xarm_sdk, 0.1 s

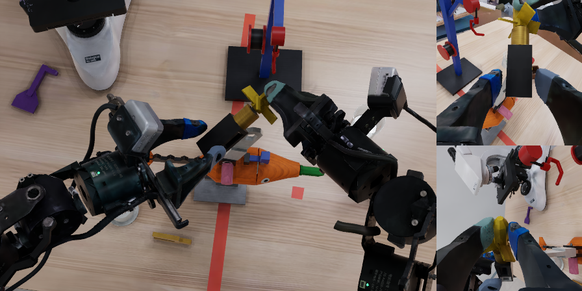R 325 -52 308, 67 67 -32, 2 -44 -90, 15. L 269 19 282, 57 -78 -25, -75 -62 22, 33. Camera 56 -18 910, 31 4 -95, 12 -99 0
right.set_servo_cartesian([325.0, -51.5, 307.7, -109.4, -18.0, -38.5])
right.set_gripper_position(141)
left.set_servo_cartesian([268.7, 19.0, 282.3, 139.1, -70.8, -11.0])
left.set_gripper_position(303)

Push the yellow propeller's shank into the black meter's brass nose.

right.set_servo_cartesian([325.9, -53.5, 307.9, -109.2, -18.2, -39.2])
right.set_gripper_position(0)
left.set_servo_cartesian([266.5, 17.4, 278.8, 126.2, -74.2, 2.2])
left.set_gripper_position(300)
